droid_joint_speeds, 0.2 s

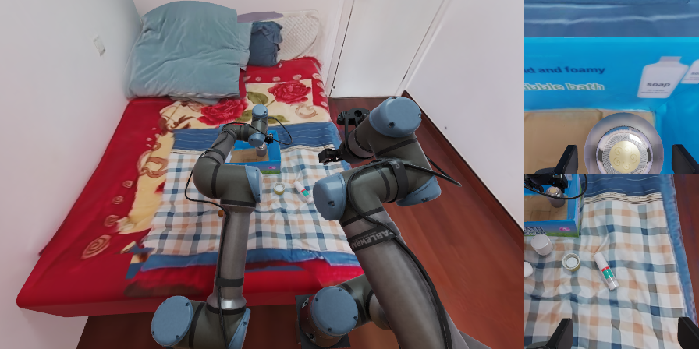R joints -74 -54 -112 -77 83 15, 372 -291 479, 49 -1 -87, -1 -100 1, 88. L joints -100 -151 -44 -59 93 -9, 885 -53 101, 31 -1 -95, -2 -100 0, 80. Camera -95 -42 987, 65 -1 -76, -5 -100 -3

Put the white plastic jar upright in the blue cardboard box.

[0.00, 0.00, 0.00, 0.00, 0.00, 0.00, 0.00, 0.00, 0.61, -0.59, -0.07, -0.01, 0.00, 0.02]
